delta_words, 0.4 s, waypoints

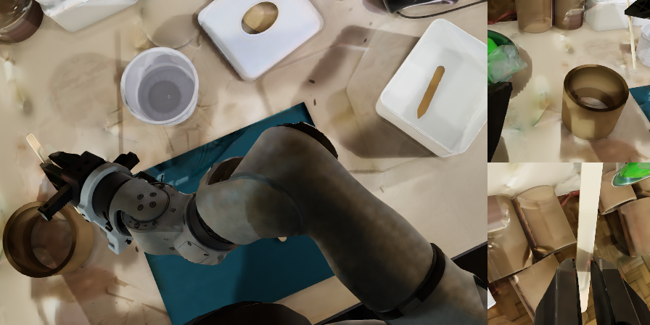R -258 705 77, -78 51 36, -59 -41 -70, 7. L -320 674 -124, -9 25 96, 99 -4 10, 82. Camera 856, -7 99 11, 100 7 0

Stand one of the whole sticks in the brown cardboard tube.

R left 36 up 13 near 44 tipaway 15 ccw 19 tipleft 2 close 7 L right 0
